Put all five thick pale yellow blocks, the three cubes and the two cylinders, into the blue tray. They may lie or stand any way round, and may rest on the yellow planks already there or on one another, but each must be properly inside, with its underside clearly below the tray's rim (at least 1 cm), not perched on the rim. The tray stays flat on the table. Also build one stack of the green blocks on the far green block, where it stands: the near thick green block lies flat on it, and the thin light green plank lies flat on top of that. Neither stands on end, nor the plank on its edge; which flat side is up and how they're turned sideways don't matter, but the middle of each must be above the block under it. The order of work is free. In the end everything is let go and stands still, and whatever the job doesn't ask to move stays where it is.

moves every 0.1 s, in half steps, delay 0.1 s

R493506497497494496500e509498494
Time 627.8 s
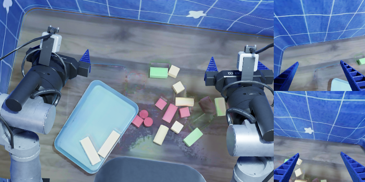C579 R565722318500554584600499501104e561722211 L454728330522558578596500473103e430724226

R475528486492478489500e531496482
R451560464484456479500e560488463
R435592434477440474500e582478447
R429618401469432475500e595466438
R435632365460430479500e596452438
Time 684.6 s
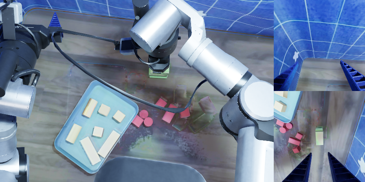C579 R518744322500600500507500600042e555666273 L436703343505547588600500495103e416716244

done
